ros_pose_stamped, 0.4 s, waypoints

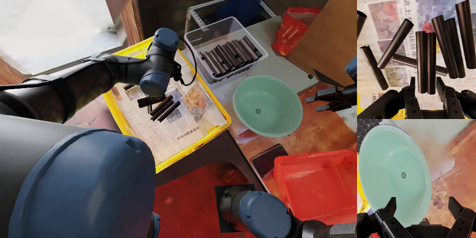R 364 -584 137, 13 52 -85, -20 -82 -53, 88. L 477 82 86, -1 27 -96, -93 -36 -9, 38. Camera 79 0 752, 38 -5 -92, -6 -100 3
right_pose: {position: {x: 0.3641, y: -0.5839, z: 0.1369}, orientation: {x: -0.954, y: 0.114, z: -0.034, w: 0.275}}
right_gripper: {position: 0.0876}
left_pose: {position: {x: 0.4773, y: 0.0824, z: 0.0857}, orientation: {x: -0.820, y: 0.555, z: 0.080, w: 0.112}}
left_gripper: {position: 0.0378}

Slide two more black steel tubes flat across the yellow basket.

right_pose: {position: {x: 0.3640, y: -0.5839, z: 0.1367}, orientation: {x: -0.954, y: 0.114, z: -0.034, w: 0.275}}
left_pose: {position: {x: 0.4694, y: 0.0825, z: 0.0848}, orientation: {x: -0.827, y: 0.543, z: 0.081, w: 0.120}}
left_gripper: {position: 0.0384}
